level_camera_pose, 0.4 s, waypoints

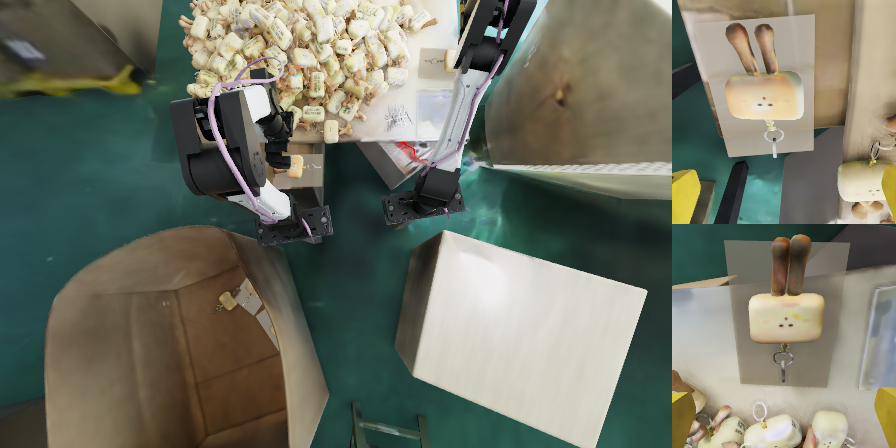R 320 733 654, 0 100 5, -8 5 -100, 94. L -202 736 325, 0 100 2, 5 -2 100, 94. Camera 866, -8 99 13, 100 8 0
R580683413500600505492505400094 L449684331500600502505498600094

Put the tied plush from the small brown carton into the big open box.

R580683413500600505493505400094 L449685327497600497505503600094
